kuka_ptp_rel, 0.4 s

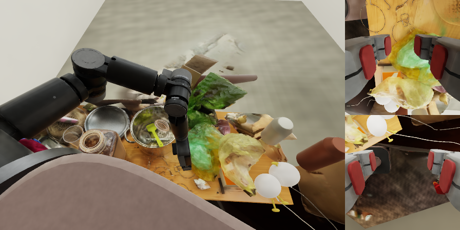R joints -34 72 -116 116 72 -148 -113, 331 -437 418, -3 -2 -100, 0 -100 2, 106. L joints 9 92 16 -66 94 -64 -14, 318 97 169, 7 -12 -99, 85 53 0, 52. Torso joints 441. Base. Head 29 56. Camera 71 39 914, 49 26 -83, 48 -87 1

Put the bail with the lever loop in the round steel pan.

L: PTP_REL {A1 10.53, A2 -0.21, A3 6.16, A4 5.21, A5 8.30, A6 11.69, A7 -8.45}
L: GRIP(40.5)
